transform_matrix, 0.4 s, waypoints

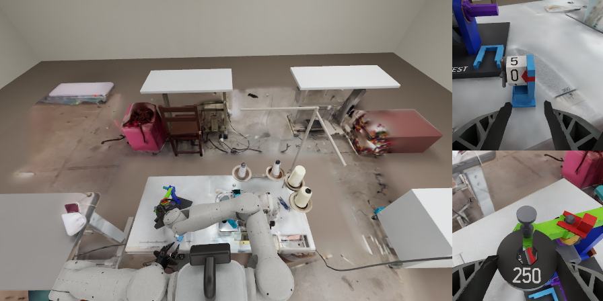R 367 297 224, 47 55 -69, 76 -65 1, 54. L 254 248 34, 79 -34 -50, -40 -92 0, 38. Camera -71 -56 1216, 66 -2 -75, -5 -100 -2
right matrix: 0.443 0.760 0.475 0.367 0.529 -0.650 0.547 0.297 0.724 0.009 -0.690 0.224; gripper: 0.054
left matrix: 0.462 -0.396 0.794 0.254 -0.202 -0.918 -0.340 0.248 0.864 -0.003 -0.504 0.034; gripper: 0.038

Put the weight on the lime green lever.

right matrix: 0.441 0.760 0.476 0.368 0.522 -0.649 0.553 0.298 0.730 0.004 -0.683 0.231; gripper: 0.041
left matrix: 0.469 -0.388 0.793 0.256 -0.196 -0.922 -0.335 0.248 0.861 0.002 -0.508 0.035
